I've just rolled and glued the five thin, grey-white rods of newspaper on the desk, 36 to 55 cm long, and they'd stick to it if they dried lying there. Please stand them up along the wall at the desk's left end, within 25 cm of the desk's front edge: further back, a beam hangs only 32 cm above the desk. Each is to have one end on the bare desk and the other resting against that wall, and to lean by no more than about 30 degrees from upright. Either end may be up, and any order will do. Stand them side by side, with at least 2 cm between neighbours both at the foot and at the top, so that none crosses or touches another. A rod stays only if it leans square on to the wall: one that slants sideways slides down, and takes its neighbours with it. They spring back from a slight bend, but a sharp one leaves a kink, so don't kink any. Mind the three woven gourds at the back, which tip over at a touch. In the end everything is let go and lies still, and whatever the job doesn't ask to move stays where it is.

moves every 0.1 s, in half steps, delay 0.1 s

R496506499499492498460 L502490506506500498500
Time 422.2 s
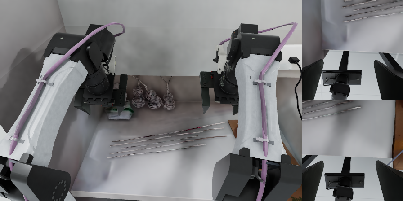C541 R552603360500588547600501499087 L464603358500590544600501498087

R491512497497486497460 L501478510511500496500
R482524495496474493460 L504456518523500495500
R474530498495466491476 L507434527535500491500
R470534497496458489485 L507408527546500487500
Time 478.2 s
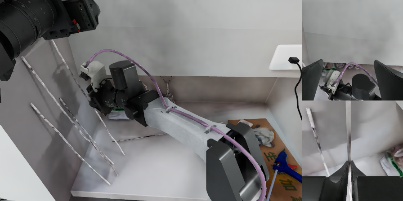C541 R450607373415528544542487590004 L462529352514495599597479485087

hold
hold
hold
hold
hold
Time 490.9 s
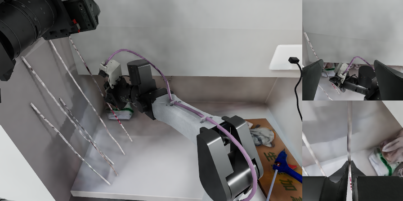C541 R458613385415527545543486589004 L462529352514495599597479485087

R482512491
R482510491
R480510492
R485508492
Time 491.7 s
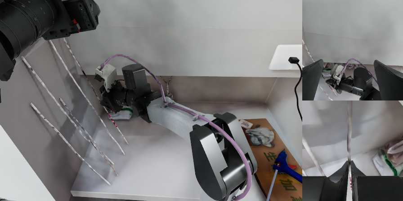C541 R455616385415527544542487590004 L462529352514495599597479485087

R491500492
R493500492
R493498492
R493498492
R495498491
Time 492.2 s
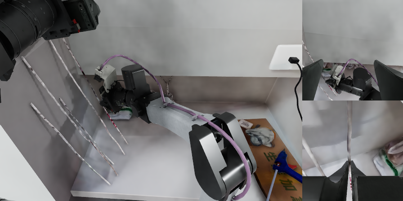C541 R454617384415527544542487590004 L462529352514495599597479485087

R498498494
R499496496
R501496497
R501496497
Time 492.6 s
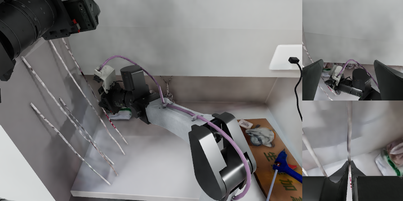C541 R453617384414527544542489590004 L462529352514495599597479485087

R502496499
R502496499
R502496499
R502496499
R502496499
R502496499
R502496499
R502496499
R502496499
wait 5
R500498500502500499514
R500496500502500499512
R500496500502500499507
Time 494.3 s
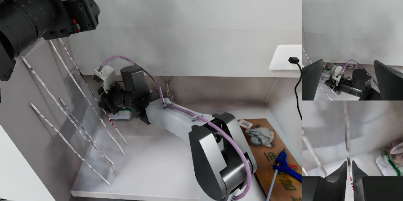C541 R453617384414527544542489590012 L462529352514495599597479485087

hold
hold
hold
R513494494
R525490486
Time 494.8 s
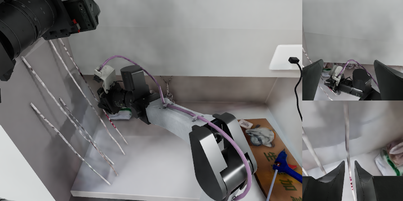C541 R454617384414527544543488590016 L462529352514495599597479485087

R544484475
R558482473
R544488481
R536492480
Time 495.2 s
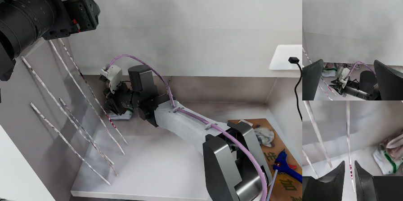C541 R461613380416527546544487589016 L462529352514495599597479485087

R531500479496494501500
R535504478496494501500
R529496480496494501500
R516500484496494501500
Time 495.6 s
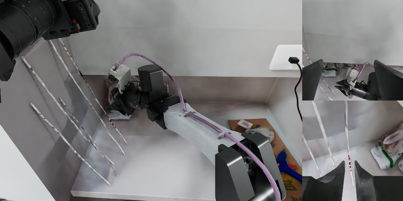C541 R466612378416526547545487588016 L462529352514495599597479485087

R511502488498494501509
R511506488496494501509
R515506489496494501505
R515502489498494501500
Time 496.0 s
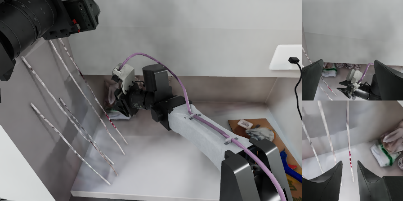C541 R470610376415526546544487589024 L462529352514495599597479485087

R515502489498494501500
R513504487498494501500
R510506491496496501500
R504508492496496499500
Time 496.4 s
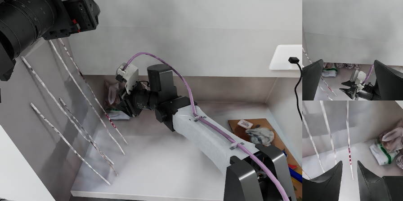C541 R472609374415525546544486589024 L462529352514495599597479485087

R501510496496496499500
R499510498496496501500
R499508498
R499508498
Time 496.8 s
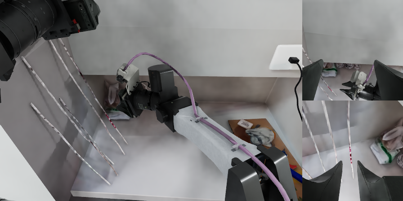C541 R473609374415526546544487589024 L462529352514495599597479485087

R497504499
R498504501
R498504501
R499504503
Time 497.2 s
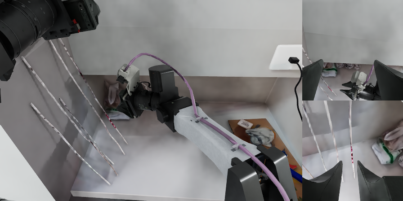C541 R473610373414526544543488590024 L462529352514495599597479485087

R499504503
R499504504
R499504503
R499506503
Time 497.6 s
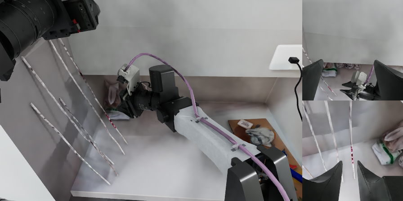C541 R473610373414526544542487590024 L462529352514495599597479485087

R499506503
R501506502
R501506502
hold
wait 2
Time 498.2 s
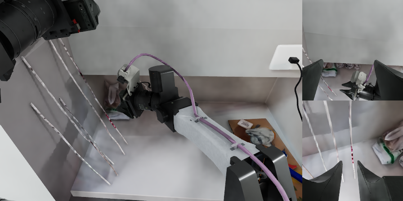C541 R472610373414526544542488590024 L462529352514495599597479485087

hold
hold
hold
hold
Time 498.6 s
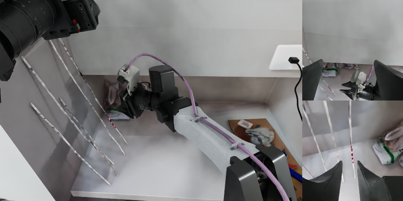C541 R473610374414526544542488590024 L462529352514495599597479485087

hold
hold
hold
hold
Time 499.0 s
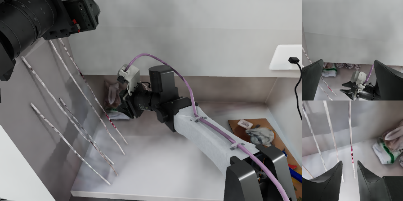C541 R473610374414526544542488590024 L462529352514495599597479485087

hold
hold
hold
hold
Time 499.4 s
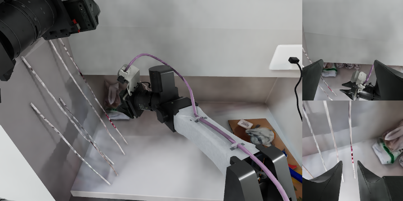C541 R473610374414526544542488590024 L462529352514495599597479485087

done
